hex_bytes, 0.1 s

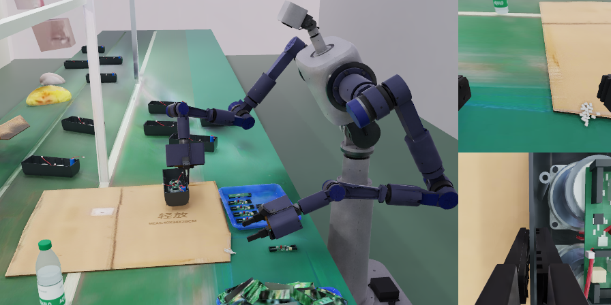R -166 795 1848, 6 94 -34, -99 1 -15, 4. L 59 741 1355, -92 38 -11, -13 -2 99, 82. Camera 870, 0 34 94, 100 0 0

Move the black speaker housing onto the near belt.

70282177D7F780B7F1FFF800800800800800800000
